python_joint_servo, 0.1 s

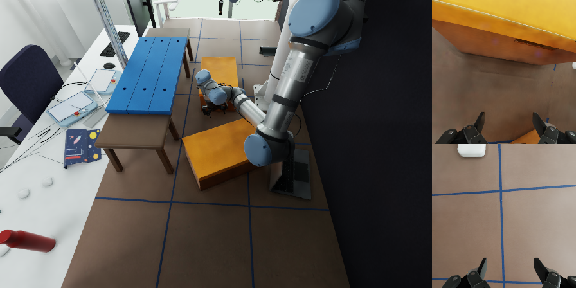R joints 93 -103 99 -86 139 0, 393 -839 202, 3 9 -100, -5 -99 -9, 87. L joints -40 -111 -103 -90 -131 23, 387 271 90, -25 -6 -97, -96 -14 26, 88. Camera 378 1113 1013, 1 -56 -83, -100 -3 1
right.servo_j([1.632, -1.798, 1.732, -1.507, 2.433, 0.005])
right.gripper.move(0.087)
left.servo_j([-0.702, -1.943, -1.798, -1.578, -2.288, 0.406])
left.gripper.move(0.088)

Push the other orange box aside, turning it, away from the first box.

left.servo_j([-0.696, -1.930, -1.780, -1.748, -2.268, 0.355])
